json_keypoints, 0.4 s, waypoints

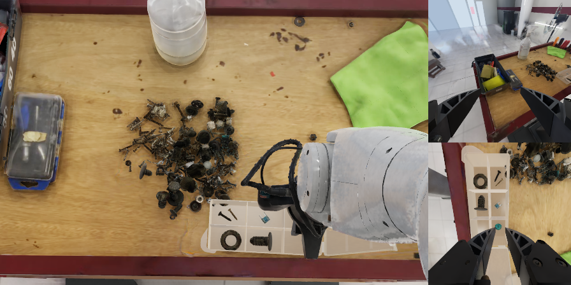R 289 -158 56, 0 6 -100, 100 -4 0, 21. L 259 414 233, 75 -30 -59, -39 -92 -2, 90. Camera 162 -24 918, 26 0 -96, 2 -100 0
{"right": {"points": [289.1, -165.6, 175.9, 269.0, -157.0, 56.2, 309.6, -158.6, 56.2]}, "left": {"points": [168.5, 450.5, 303.1, 237.0, 363.4, 231.4, 280.1, 464.4, 234.0]}}

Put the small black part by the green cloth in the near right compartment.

{"right": {"points": [290.5, -165.7, 189.1, 269.7, -157.0, 69.3, 311.8, -158.6, 69.3]}}
